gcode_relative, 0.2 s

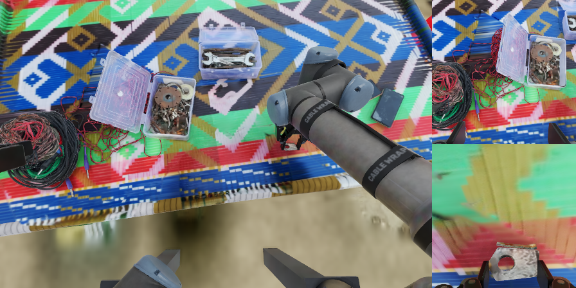R 486 -219 24, -53 3 -85, 0 -100 -4, 53. L 372 373 423, 48 2 -88, 0 -100 -2, 88. Camera 277 49 743, 29 -1 -96, -1 -100 1

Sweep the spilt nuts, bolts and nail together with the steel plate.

T1 G91 G1 X11.2 Y-0.6 Z0.0 A0.0 B0.0 C0.0 S35.2
